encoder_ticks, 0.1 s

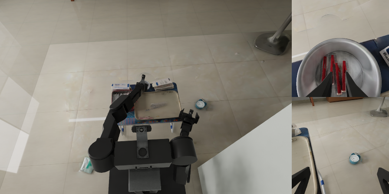R joints 10 4 -16 -110 -5 -11 28, 388 -371 86, 88 -38 -30, -40 -92 0, 99. L joints 63 6 -76 26 67 15 -31, 690 -13 43, 64 -18 -75, -29 -96 -1, 19. Camera -197 -27 1294, 52 0 -85, -4 -100 -2
2163,2098,1870,801,1988,1927,2372,99,2759,2115,1187,2343,2808,2217,1700,19

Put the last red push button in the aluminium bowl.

2163,2098,1870,801,1988,1927,2372,99,2774,2073,1188,2460,2805,2281,1645,20
